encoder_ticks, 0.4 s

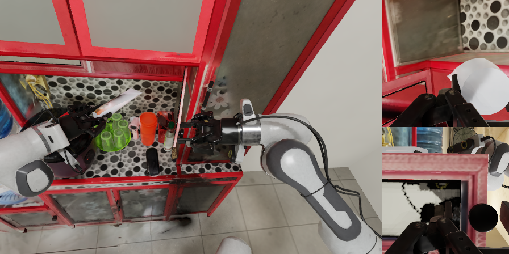R joints 62 -76 -46 -143 12 129 -62, 366 -119 582, 17 94 -29, -99 17 -1, 53. L joints -74 -64 69 -153 36 184 28, 528 121 487, 69 -70 -18, 72 68 9, 43. Camera -2 -12 1095, 59 -21 -78, -13 -98 17
2751,1188,1523,420,2190,3511,1341,53,1203,1314,2838,305,2460,4145,2364,43

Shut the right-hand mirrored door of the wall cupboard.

2731,1258,1624,340,2224,3716,1426,54,1145,1161,2939,295,2496,4047,2485,4
